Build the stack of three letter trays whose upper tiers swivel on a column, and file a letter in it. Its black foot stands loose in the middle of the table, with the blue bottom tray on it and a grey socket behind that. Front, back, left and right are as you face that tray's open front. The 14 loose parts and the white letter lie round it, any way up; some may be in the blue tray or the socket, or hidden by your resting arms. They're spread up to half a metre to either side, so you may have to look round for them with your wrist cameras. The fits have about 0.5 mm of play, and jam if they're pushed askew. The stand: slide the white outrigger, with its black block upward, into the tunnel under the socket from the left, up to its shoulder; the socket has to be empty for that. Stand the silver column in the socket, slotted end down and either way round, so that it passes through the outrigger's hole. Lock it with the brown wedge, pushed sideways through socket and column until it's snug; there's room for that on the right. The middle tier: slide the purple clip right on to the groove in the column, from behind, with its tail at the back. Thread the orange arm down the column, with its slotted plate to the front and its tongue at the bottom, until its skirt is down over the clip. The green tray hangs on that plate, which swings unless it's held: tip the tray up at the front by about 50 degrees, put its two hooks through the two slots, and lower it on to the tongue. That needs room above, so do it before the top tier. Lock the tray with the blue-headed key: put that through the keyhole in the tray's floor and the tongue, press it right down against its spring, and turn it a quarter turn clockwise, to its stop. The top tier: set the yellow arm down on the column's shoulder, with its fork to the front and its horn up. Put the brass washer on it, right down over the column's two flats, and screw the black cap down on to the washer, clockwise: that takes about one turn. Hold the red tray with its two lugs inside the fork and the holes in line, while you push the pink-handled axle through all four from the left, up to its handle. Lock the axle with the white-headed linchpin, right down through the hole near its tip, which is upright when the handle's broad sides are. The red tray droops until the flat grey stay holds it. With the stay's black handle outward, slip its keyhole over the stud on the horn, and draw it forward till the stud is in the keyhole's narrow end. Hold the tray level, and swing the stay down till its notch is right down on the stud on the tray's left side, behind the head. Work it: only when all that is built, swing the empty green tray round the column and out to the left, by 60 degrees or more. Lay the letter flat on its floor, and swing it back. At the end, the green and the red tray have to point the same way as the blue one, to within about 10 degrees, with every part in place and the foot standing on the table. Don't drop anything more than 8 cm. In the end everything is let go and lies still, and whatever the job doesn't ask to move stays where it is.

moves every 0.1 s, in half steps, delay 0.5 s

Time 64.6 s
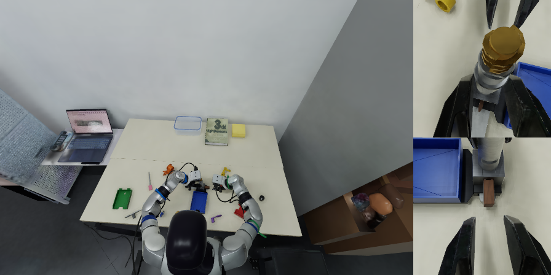C552 R506742346433573511513498599023e549701296 L490738349570571509512501401024e435700305

R517502431500484474500
R518502445500488478500
R516506443500486478500
R518508441500486478500
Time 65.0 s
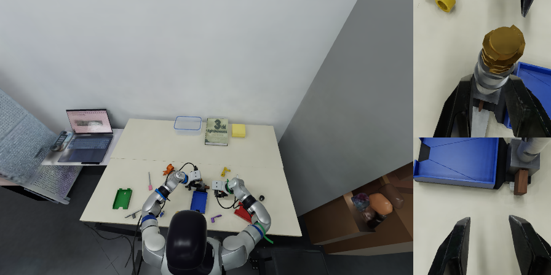C552 R509738334443582504502497600033e557696292 L490738349570571509512500401024e435700305

R520506445502486478500
R516508453502488480500
R515510459501490482500
R515510465501492484500
